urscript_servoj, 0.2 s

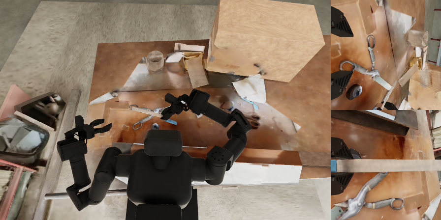R joints -62 -42 64 -112 -44 57 47, 405 15 148, -11 61 -78, 99 0 -14, 26. L joints 27 23 55 -140 16 64 -74, 321 370 200, 65 -54 -54, -50 -84 23, 66. Camera -169 -26 1324, 47 2 -88, 4 -100 0
servoj([-1.0817, -0.7383, 1.1217, -1.9569, -0.7674, 1.0007, 0.8179]) # right
rq_move(194) # right
servoj([0.4649, 0.4029, 0.9566, -2.4398, 0.2872, 1.1255, -1.2930]) # left
rq_move(99) # left

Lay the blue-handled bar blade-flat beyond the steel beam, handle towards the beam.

servoj([-0.9736, -0.7641, 0.9885, -1.8676, -0.8911, 0.8656, 0.8267]) # right
rq_move(243) # right
servoj([0.2916, 0.4801, 0.8422, -2.4164, 0.3662, 1.2956, -1.2822]) # left
rq_move(102) # left
